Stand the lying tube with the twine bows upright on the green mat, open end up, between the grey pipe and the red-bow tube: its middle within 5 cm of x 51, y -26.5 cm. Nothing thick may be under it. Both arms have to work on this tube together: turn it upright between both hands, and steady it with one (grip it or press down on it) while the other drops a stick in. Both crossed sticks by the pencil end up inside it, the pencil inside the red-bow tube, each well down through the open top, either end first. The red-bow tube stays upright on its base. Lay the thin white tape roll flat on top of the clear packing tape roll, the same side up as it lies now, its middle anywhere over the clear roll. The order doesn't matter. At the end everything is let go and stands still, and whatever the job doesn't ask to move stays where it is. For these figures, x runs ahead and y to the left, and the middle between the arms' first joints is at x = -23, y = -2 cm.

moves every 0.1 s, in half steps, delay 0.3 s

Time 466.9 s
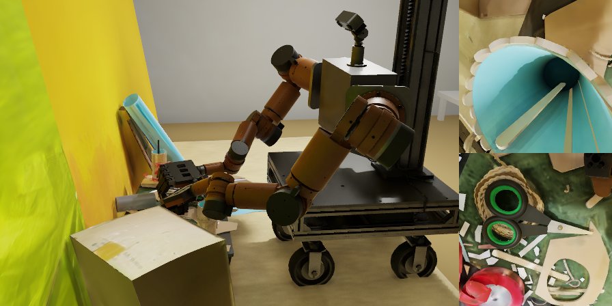C520 R442723706483598499598517486032e532660791 L473718668550587502413550504151e551658583

hold
hold
hold
hold
R500504500502500502494
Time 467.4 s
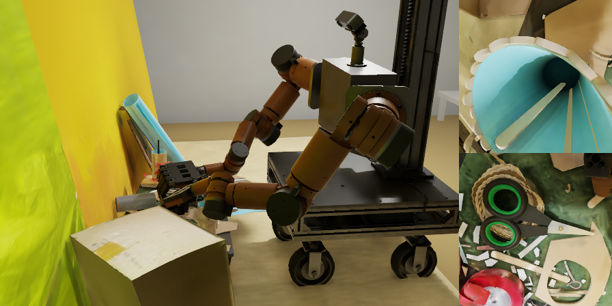C520 R442724706482598499598517486032e531659790 L473718668550587502413550504151e551658583

R502506500504502504494
R502504500
R502506498504502502500
R502506500506502503500
R504504498
R500504500
R500504500
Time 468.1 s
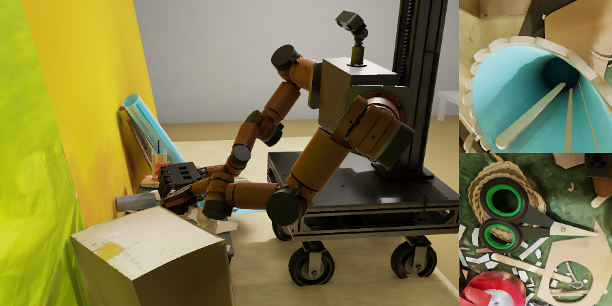C520 R442725707480598503597520485026e533659787 L473718668550587502413550504151e551658583

R498504500
R496502500
R496500500
Re495490487
R496500500e495488487
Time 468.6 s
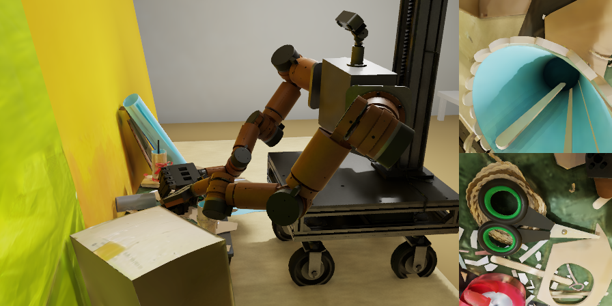C520 R442726706480598503597521485026e534658785 L473718668550587502413550504151e551658583

R494500499
R496500500
R496500500
R496500500
R496500500
